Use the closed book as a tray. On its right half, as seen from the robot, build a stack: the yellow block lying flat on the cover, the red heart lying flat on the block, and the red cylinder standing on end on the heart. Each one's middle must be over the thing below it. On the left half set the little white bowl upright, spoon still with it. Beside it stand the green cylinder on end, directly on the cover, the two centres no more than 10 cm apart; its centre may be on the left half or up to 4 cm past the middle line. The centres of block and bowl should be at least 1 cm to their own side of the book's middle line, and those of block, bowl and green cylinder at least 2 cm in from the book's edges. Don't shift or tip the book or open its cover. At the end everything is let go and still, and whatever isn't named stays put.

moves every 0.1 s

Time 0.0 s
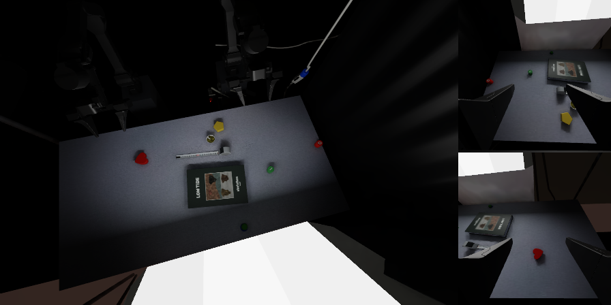C574 R403663316518564425402502478087 L526662345518563425403501478087

L492510492502503500500
L469536475508511502500
L438568460515520502500
L413592462519526501500
L404601478520527499500
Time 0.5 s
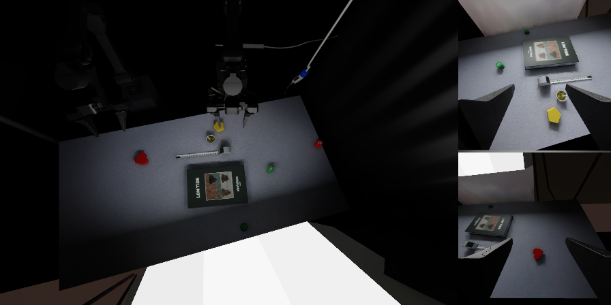C574 R403663316518564425402502478086 L499691332496578438400500507086

L414589496517524498500
L443559505511516498500
L477524504504506499500
L496504501
hold
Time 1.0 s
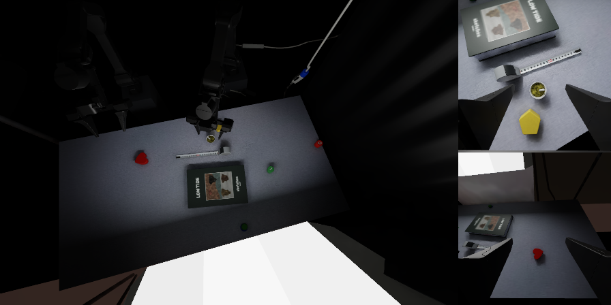C574 R403663316518564425402502478086 L479712332487586451403500525086

hold
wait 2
L501504499500500500495
L501509498501500500495
L501512498501500500493
L501512499
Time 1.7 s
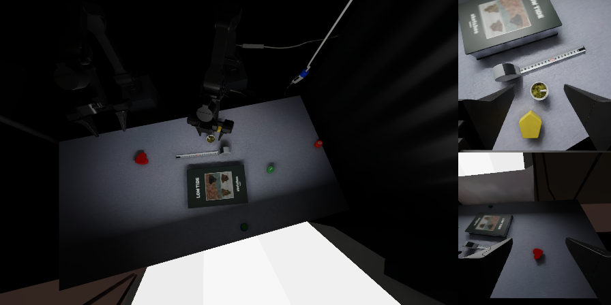C574 R403663316518564425402502478086 L480715332487586451403500525077

L501512500
L500512500
L500512500
L500513500
L500512499
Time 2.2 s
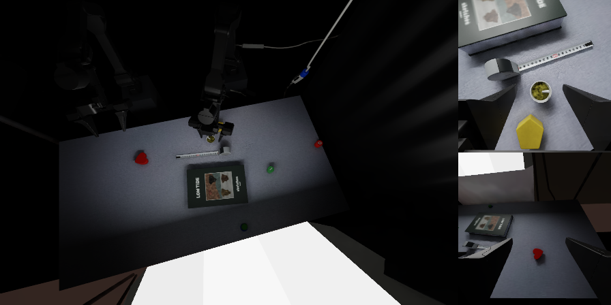C574 R403663316518564425402502478086 L480721332487586451403500525076

L500512500
L499512500
L499513500
L500509500
L500506500
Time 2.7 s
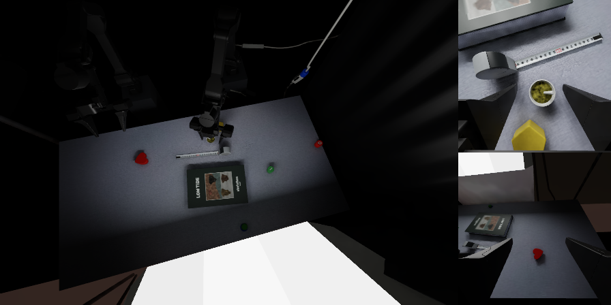C574 R403663316518564425402502478086 L480726332487586451403500525076

L500503500500500500460
L500501500500500500460
L500500500500500500464
L500500500500500500486
L500500500500500500491
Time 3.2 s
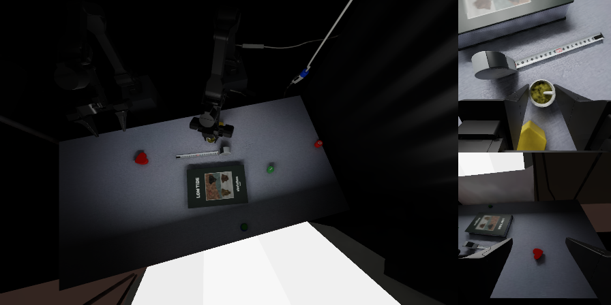C574 R403663316518564425402502478086 L480726332487586451403500525036

L500500500500500500492
L500500500500500500492
L500490500
L500479501
L502469497
L504465493
L507469490
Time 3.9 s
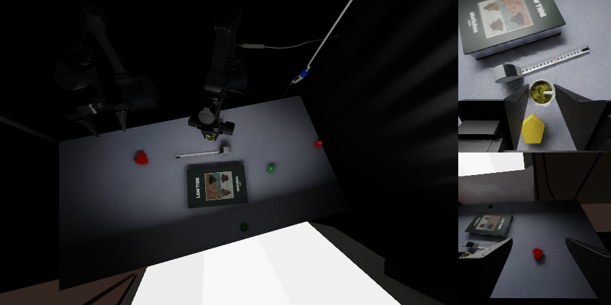C574 R403663316518564425402502478086 L481715330487586451403500525036

L508474489
L505486493
L502495497
hold
hold
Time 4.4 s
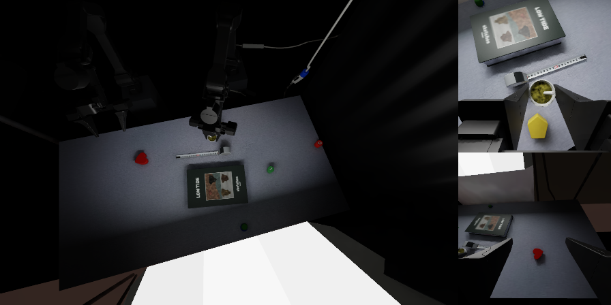C574 R403663316518564425402502478086 L483709328487586451403500524036

hold
L501499497
L505498487500498500490
L510498474500495500490
L517497463500493500490
L522498457500492500490
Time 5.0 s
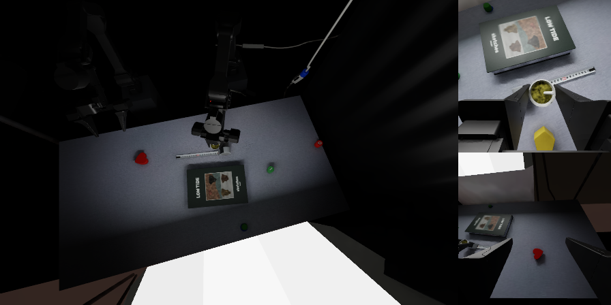C574 R403663316518564425402502478086 L488709316490586450402500519036

L527501453500491500490
L531503452500490500490
L533505455500490500490
L533507461499491500490
L530508468499493500490
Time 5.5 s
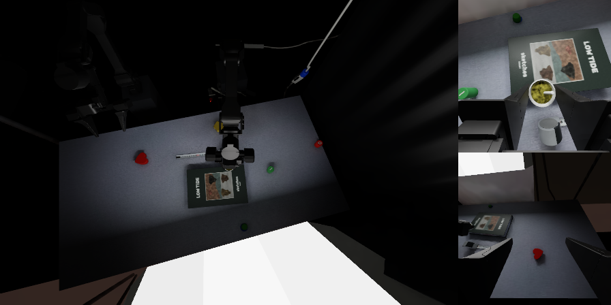C574 R403663316518564425402502478086 L503712295498586449400500503036

L524508476500494500490
L515506486500496500490
L506502495
hold
hold
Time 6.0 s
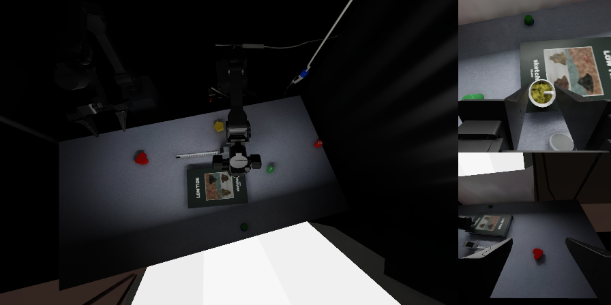C574 R403663316518564425402502478086 L509714290501586449400500498036

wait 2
L500504500
L500508500
L500511500
L500511500
L500509500
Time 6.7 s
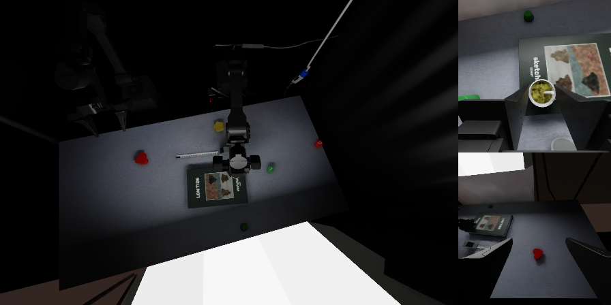C574 R403663316518564425402502478086 L509718290501586449400500498036

L500506500
L500503500501500500521
L500502501501500500521
L500502500500500500515
hold
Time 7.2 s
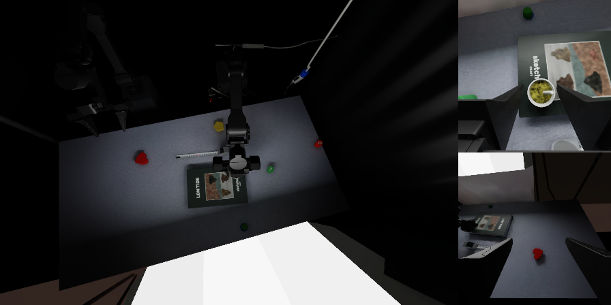C574 R403663316518564425402502478086 L509719290501586449400500498056

hold
hold
hold
L500488501
L500476501
L500464503
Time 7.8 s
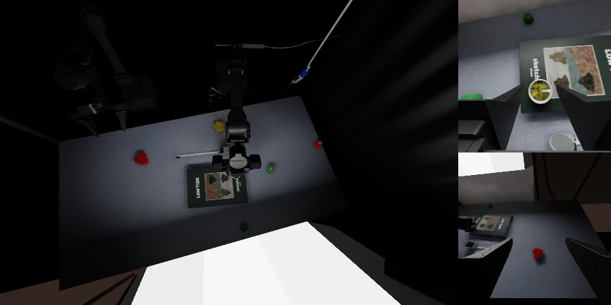C574 R403663316518564425402502478086 L509713290501586450400500498056

L500458505
L500464510500500500507
L500471512500500500507
L500485508
L500495503
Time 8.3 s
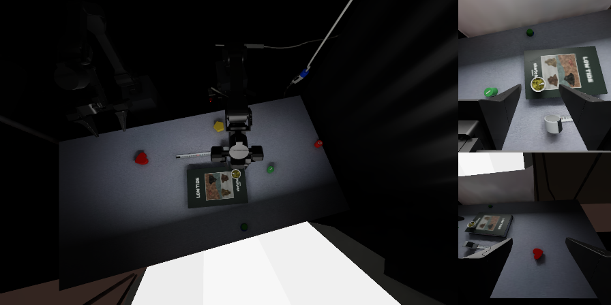C574 R403663316518564425402502478086 L508699294501586449400500498064

hold
hold
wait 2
L512505498500495500500
L542518497501483500500
L575533499501468501500
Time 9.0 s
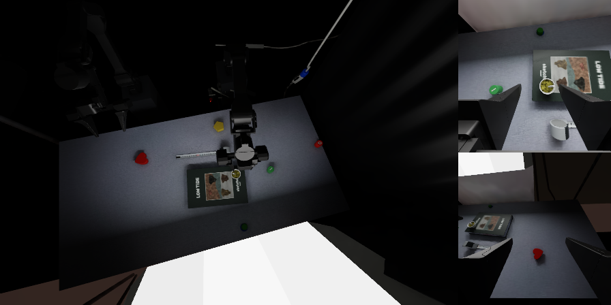C574 R403663316518564425402502478086 L519703293508586450401500483063

L593541505500460501500
L588538511499462501500
L561525512499474500500
L526511506500489500500
L503503501
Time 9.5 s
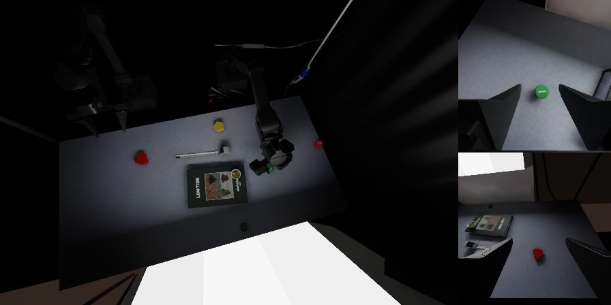C574 R403663316518564425402502478086 L549716297529586459419500441063

L498499499
hold
hold
hold
L500505499
L499510499
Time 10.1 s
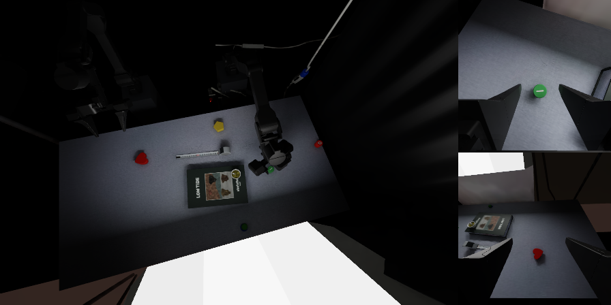C574 R403663316518564425402502478086 L548717297529586458419499442063

L499513499
L499515500
L499515500
L500514500
L500514500
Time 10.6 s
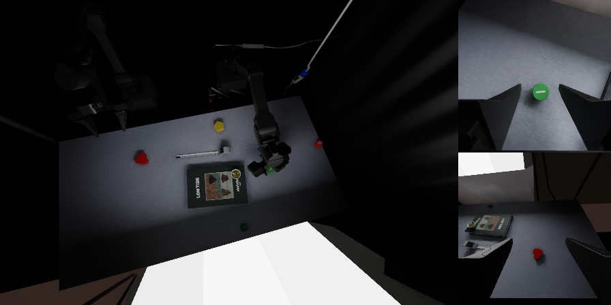C574 R403663316518564425402502478086 L548723297529586458419499442063

L500513500
L500510500
L500507500
L500503500500501500460
L500502500500501500460
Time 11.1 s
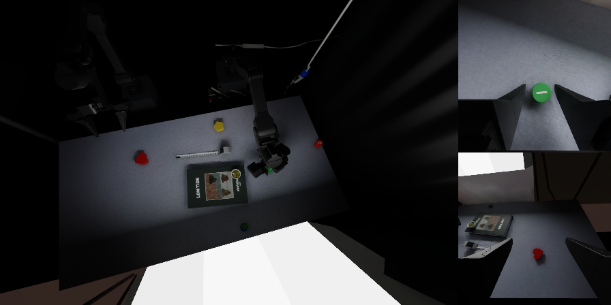C574 R403663316518564425402502478086 L548727297529586458418499442038

L500502501500500500465
L500501501500500500487
L500501500500500500490
L500501500501500500491
L500500500500500500491
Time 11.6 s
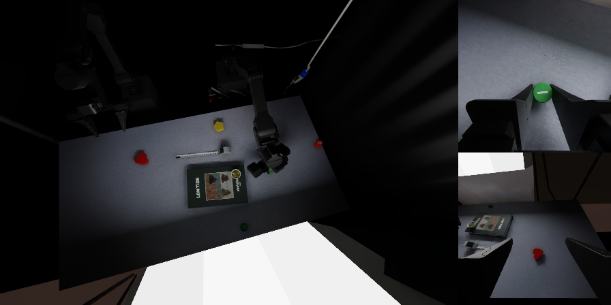C574 R403663316518564425402502478086 L548727297528586458418499443023

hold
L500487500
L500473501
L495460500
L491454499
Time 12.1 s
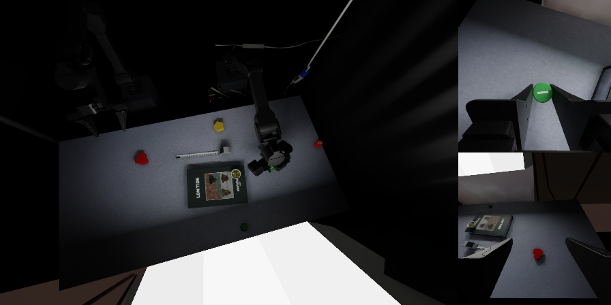C574 R403663316518564425402502478086 L547716297529586458418499443023

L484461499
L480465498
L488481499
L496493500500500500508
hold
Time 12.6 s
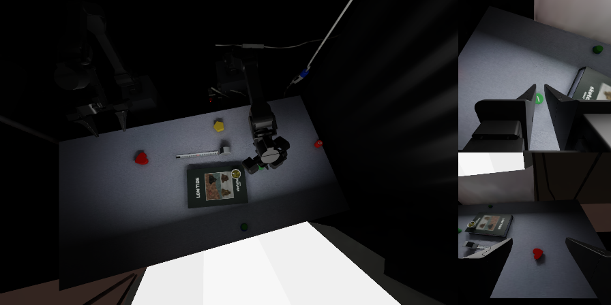C574 R403663316518564425402502478086 L542705296529586458418499443013

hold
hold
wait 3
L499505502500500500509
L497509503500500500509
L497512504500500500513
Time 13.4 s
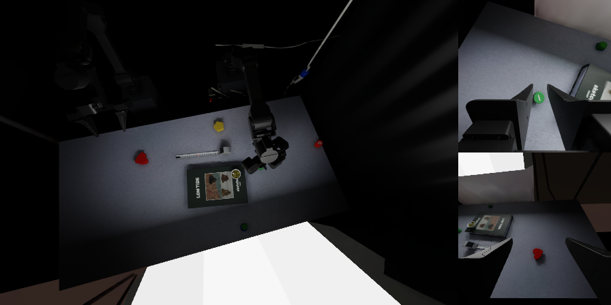C574 R403663316518564425402502478086 L541708297528587459418500443024

L496510503500500500507
L497510503500500500514
L496510503500500500508
L497511504500500500514
L497510504500500500507
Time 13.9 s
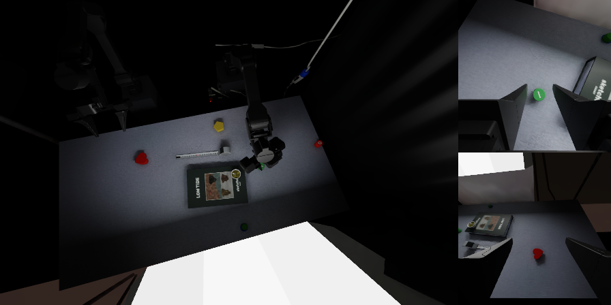C574 R403663316518564425402502478086 L539713299528587459418500443046

L497511504500500500514
L496511503500500500507
L498511503499499500511
L498510502499499500505
L499510501
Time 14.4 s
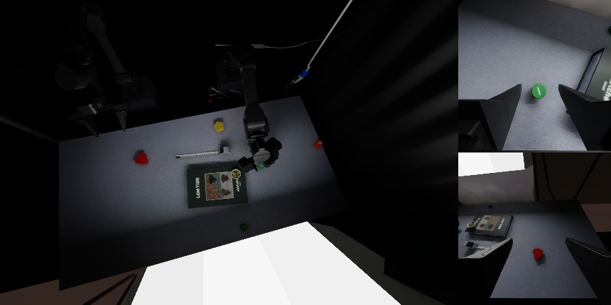C574 R403663316518564425402502478086 L538719300528586459418499443062

L500511500
L500512500
L500513500
L500513500
L500512500
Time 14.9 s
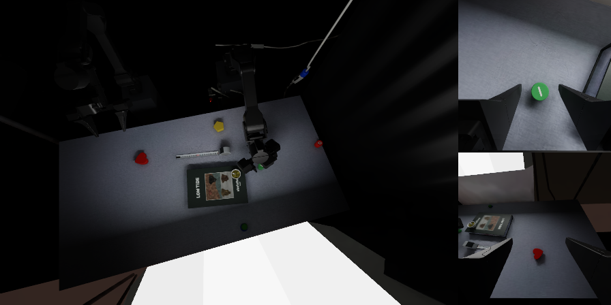C574 R403663316518564425402502478086 L538725301529586458418499443062

L500508500
L500505500
L500502500500500500460
L500501500500500500460
L500499499500500500465
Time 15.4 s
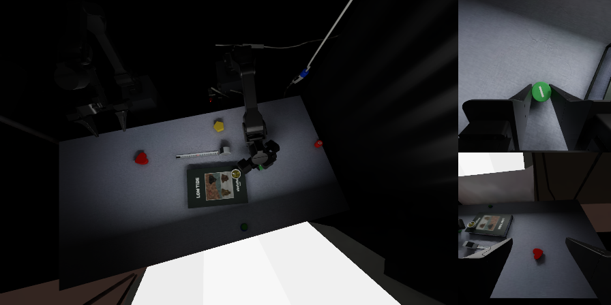C574 R403663316518564425402502478086 L538727301529586458418499443026

L500499499500500500487
L500499500500500500490
L500499500500500500491
L500500500500500500491
L500488500
L500475500
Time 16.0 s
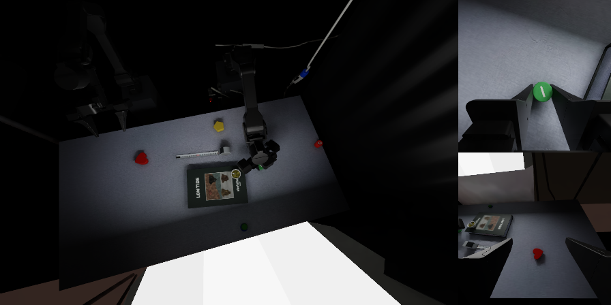C574 R403663316518564425402502478086 L538725301528587459418500443023

L499464500
L499461501
L492460499
L484460497
L480465496
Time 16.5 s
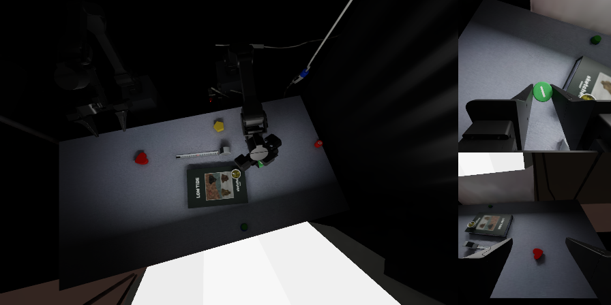C574 R403663316518564425402502478086 L533705299528586459418500443023

L481472497
L490485498
L497496499
hold
hold
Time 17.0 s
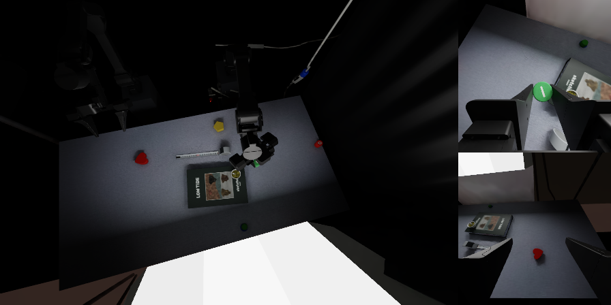C574 R403663316518564425402502478086 L530700298529586459418499442023

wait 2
L477504491500509500490
L425514475501530500490
L380522470501546499490
L391520479500540499490
L448510493499519500490
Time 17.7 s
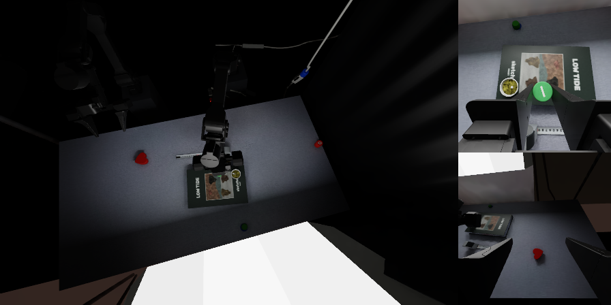C574 R403663316518564425402502478086 L491708290505587450401500490023

L492501498499503500490
L504499499
hold
hold
hold
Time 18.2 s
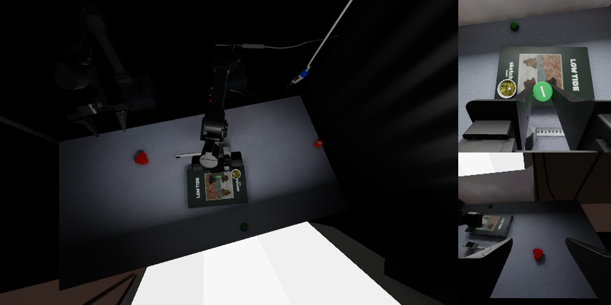C574 R403663316518564425402502478086 L491708289505586450401500490023

hold
L499504500
L500508500
L500511500
L500511500
L500510500
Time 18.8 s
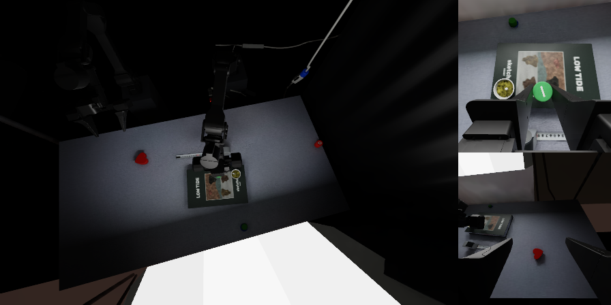C574 R403663316518564425402502478086 L491712289505586450401500490023

L500512500
L500511499
L500511499
L500511500
L500512500
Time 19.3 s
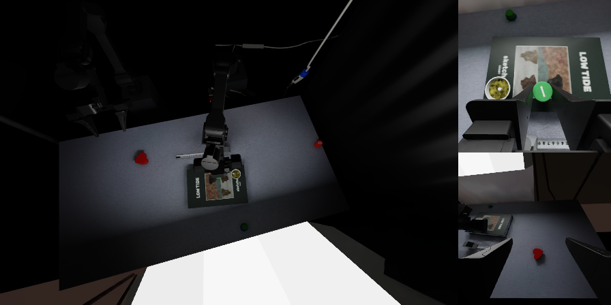C574 R403663316518564425402502478086 L491717289505586450401500490023

L500508500
L500506500
L500503500501500500520
L500502500501500500520
L501500500500500500514
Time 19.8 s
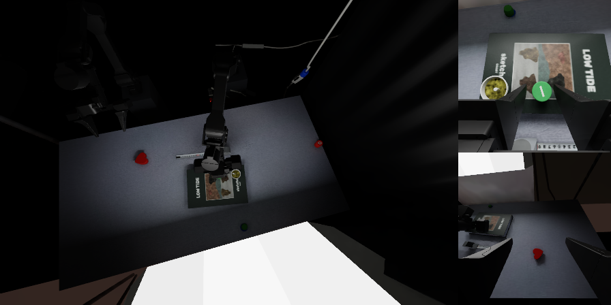C574 R403663316518564425402502478086 L491719289505587450401500490044

hold
hold
hold
hold
L500485500
L501469501
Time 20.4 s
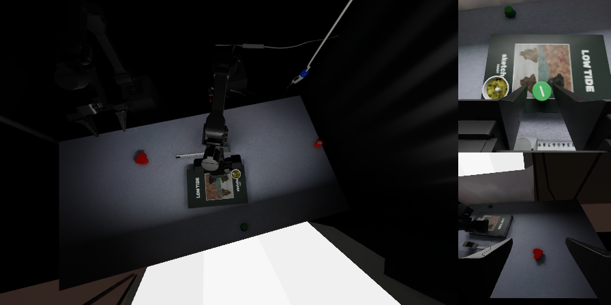C574 R403663316518564425402502478086 L491716289505587450401500490042

L511461512
L522462523500499500500
L529467531500498500507
L531468532500497500507
L531470533500498500508
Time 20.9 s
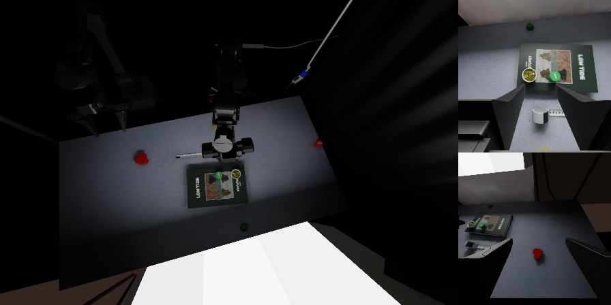C574 R403663316518564425402502478086 L503697301507586450401500487050

L531470533501498500500
L532469534500498500506
L531469533500498500505
L530469533500498500507
L531469533500498499500
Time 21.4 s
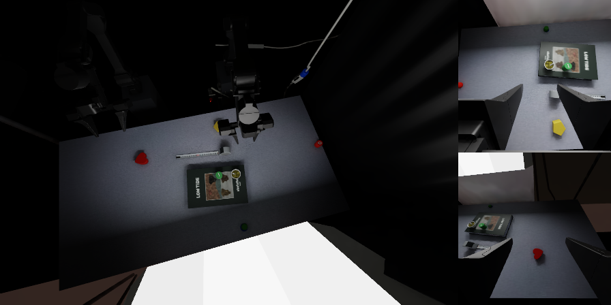C574 R403663316518564425402502478086 L518681317508586450401500483058

L527473529500498499505
L523476525
L513486514
L504496504
L499501500
